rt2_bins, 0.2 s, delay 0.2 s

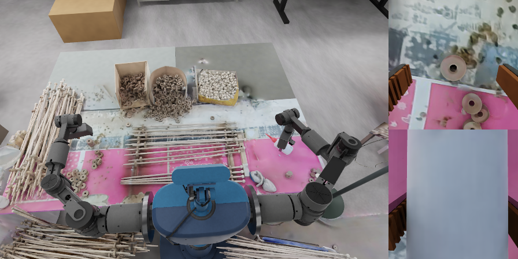R 433 -533 47, -8 -9 -99, -80 59 1, 59. L 547 642 104, 32 6 -95, 21 -98 1, 68. Camera -179 25 1212, 55 -3 -84, -6 -100 -1

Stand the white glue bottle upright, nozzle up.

0 128 129 131 152 111 127 51 128 128 128 128 128 128 2
